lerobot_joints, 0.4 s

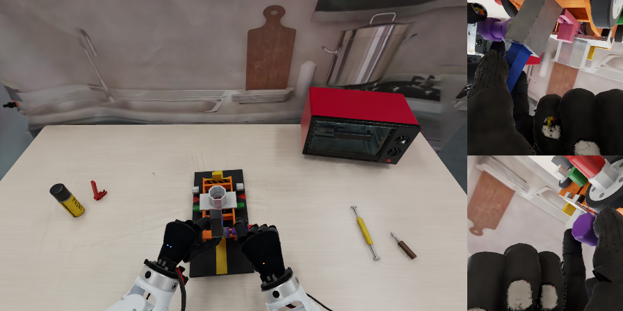R joints -89 -57 31 -90 -89 47 -32, 390 -31 100, 61 47 -64, -70 -8 -71, 20, tips -2 -137 192, 3 -170 186, -4 -127 90, 6 -125 86, 10 -127 69. L joints 98 -58 -48 -97 55 6 42, 370 28 136, 27 -84 -46, 92 8 38, 10, tips -15 149 186, -14 161 176, -11 134 94, -1 132 79, 10 126 67. Camera 93 -15 699, 68 1 -73, 0 -100 -2
{"right_j1.pos": -88.7, "right_j2.pos": -57.4, "right_j3.pos": 30.6, "right_j4.pos": -90.3, "right_j5.pos": -89.2, "right_j6.pos": 46.9, "right_j7.pos": -31.6, "right_grip.pos": 23, "right_thumb_x.pos": -2.2, "right_thumb_y.pos": -136.6, "right_thumb_z.pos": 192.1, "right_index_x.pos": 3.3, "right_index_y.pos": -170.3, "right_index_z.pos": 186.0, "right_middle_x.pos": -3.7, "right_middle_y.pos": -127.0, "right_middle_z.pos": 90.3, "right_ring_x.pos": 6.4, "right_ring_y.pos": -125.2, "right_ring_z.pos": 85.7, "right_little_x.pos": 10.2, "right_little_y.pos": -126.8, "right_little_z.pos": 69.3, "left_j1.pos": 98.3, "left_j2.pos": -57.6, "left_j3.pos": -48.2, "left_j4.pos": -96.9, "left_j5.pos": 54.7, "left_j6.pos": 6.5, "left_j7.pos": 41.8, "left_grip.pos": 11, "left_thumb_x.pos": -14.6, "left_thumb_y.pos": 149.2, "left_thumb_z.pos": 185.8, "left_index_x.pos": -14.4, "left_index_y.pos": 160.8, "left_index_z.pos": 176.1, "left_middle_x.pos": -11.0, "left_middle_y.pos": 133.8, "left_middle_z.pos": 94.4, "left_ring_x.pos": -1.4, "left_ring_y.pos": 131.8, "left_ring_z.pos": 79.4, "left_little_x.pos": 9.8, "left_little_y.pos": 125.8, "left_little_z.pos": 67.1}

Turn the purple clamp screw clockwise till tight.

{"right_j1.pos": -89.0, "right_j2.pos": -58.3, "right_j3.pos": 30.9, "right_j4.pos": -89.4, "right_j5.pos": -87.3, "right_j6.pos": 46.4, "right_j7.pos": -33.7, "right_grip.pos": 0, "right_thumb_x.pos": -2.5, "right_thumb_y.pos": -136.4, "right_thumb_z.pos": 192.2, "right_index_x.pos": 3.2, "right_index_y.pos": -170.4, "right_index_z.pos": 186.1, "right_middle_x.pos": -3.8, "right_middle_y.pos": -127.0, "right_middle_z.pos": 90.2, "right_ring_x.pos": 6.4, "right_ring_y.pos": -125.2, "right_ring_z.pos": 85.7, "right_little_x.pos": 10.3, "right_little_y.pos": -126.7, "right_little_z.pos": 69.4, "left_j1.pos": 98.3, "left_j2.pos": -57.6, "left_j3.pos": -48.2, "left_j4.pos": -96.9, "left_j5.pos": 54.7, "left_j6.pos": 6.5, "left_j7.pos": 41.7, "left_grip.pos": 0, "left_thumb_x.pos": -14.9, "left_thumb_y.pos": 149.6, "left_thumb_z.pos": 185.7, "left_index_x.pos": -14.5, "left_index_y.pos": 160.9, "left_index_z.pos": 176.1, "left_middle_x.pos": -10.9, "left_middle_y.pos": 133.8, "left_middle_z.pos": 94.4, "left_ring_x.pos": -1.5, "left_ring_y.pos": 131.8, "left_ring_z.pos": 79.4, "left_little_x.pos": 9.8, "left_little_y.pos": 125.8, "left_little_z.pos": 67.1}
